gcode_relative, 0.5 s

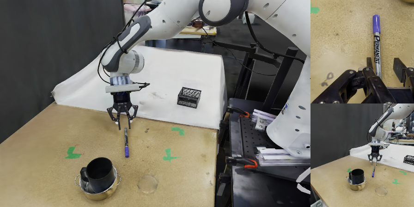R 626 50 54, -29 58 -76, 89 45 0, 39. Camera 324 585 622, 23 -77 -59, -96 -29 0

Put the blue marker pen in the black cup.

G91 G1 X3.4 Y-3.9 Z-35.5 A0.0 B0.0 C0.0 S39.6
